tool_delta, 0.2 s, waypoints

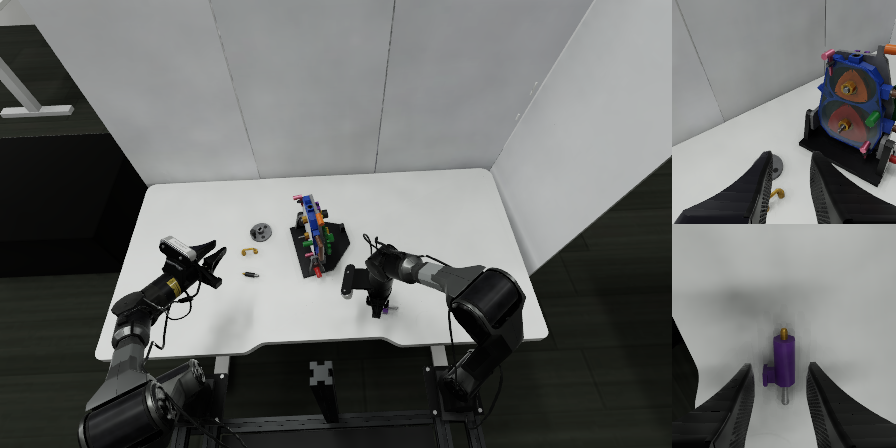R 84 908 369, -1 100 1, 17 -1 99, 33. L -298 733 425, 47 32 82, 84 13 -53, 24. Camera 970, -2 83 56, 100 2 0

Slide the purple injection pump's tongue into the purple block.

R499502500500500501499 L500500500500500500501
